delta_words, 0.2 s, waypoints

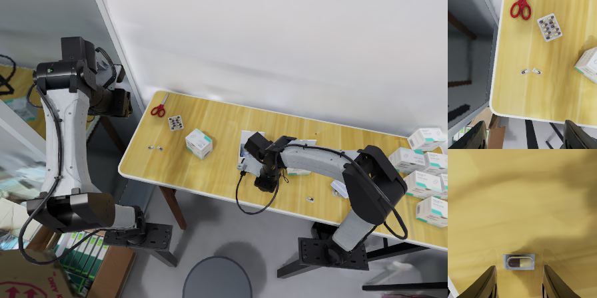R 160 832 346, -2 100 2, 41 -1 91, 35. L -276 561 453, 5 90 44, 100 -2 -8, 56. Camera 862, 2 86 51, 100 -2 0

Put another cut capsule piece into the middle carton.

R right 2 near 2 tipaway 0 close 1 L tipaway 0 open 1
